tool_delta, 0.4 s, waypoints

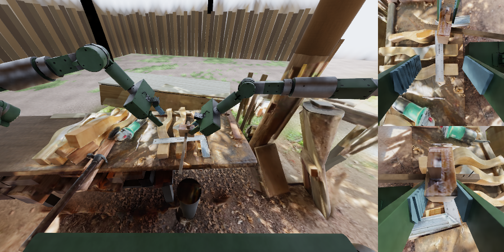R 17 381 434, -62 76 17, 12 -12 99, 35. L -127 313 434, 48 87 12, 3 12 -99, 69. Base. Head 0 40. Camera 544, 0 64 77, 100 0 0

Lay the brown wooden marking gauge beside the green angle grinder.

R545504535512503488465 L500500500500500500501 B500500501
